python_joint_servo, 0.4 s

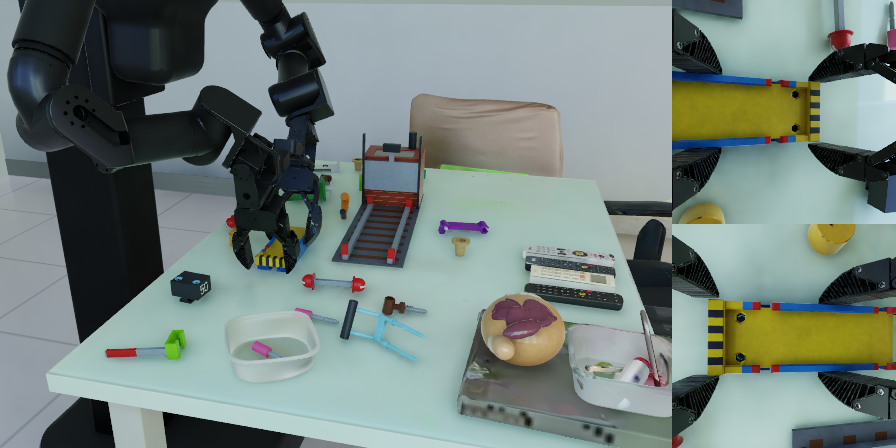R joints -6 -38 61 -120 35 57 56, 206 -76 21, -2 27 -96, 100 4 -1, 73. L joints -19 49 -73 -118 6 43 -24, 203 49 22, 1 -50 -87, -100 -4 1, 68. Camera 648 -1114 556, -26 89 -37, 96 28 0
right.servo_j([-0.098, -0.655, 1.063, -2.090, 0.606, 0.991, 0.979])
right.gripper.move(0.073)
left.servo_j([-0.328, 0.853, -1.272, -2.065, 0.105, 0.748, -0.417])
left.gripper.move(0.068)

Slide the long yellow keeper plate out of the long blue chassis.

right.servo_j([-0.099, -0.653, 1.063, -2.090, 0.606, 0.995, 0.979])
right.gripper.move(0.027)
left.gripper.move(0.027)
